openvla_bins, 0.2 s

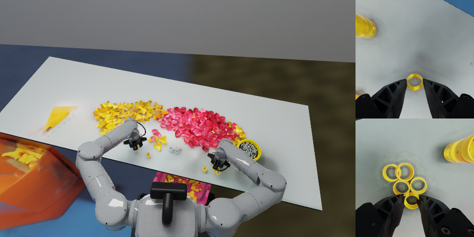R 255 302 1347, -2 55 84, -86 -44 26, 23. L -276 193 1404, -1 55 84, -98 16 -12, 23. Camera 1301, 2 -55 -84

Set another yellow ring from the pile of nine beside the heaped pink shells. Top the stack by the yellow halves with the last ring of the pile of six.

127 121 118 128 129 129 52 130 122 117 127 127 129 52
